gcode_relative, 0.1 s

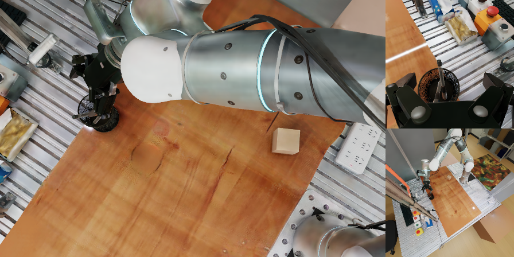R 702 34 174, 36 57 -73, 87 -49 5, 92. Camera 350 87 1069, 10 -15 -98, -84 -55 0

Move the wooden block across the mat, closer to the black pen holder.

G91 G1 X0.0 Y-0.1 Z0.3
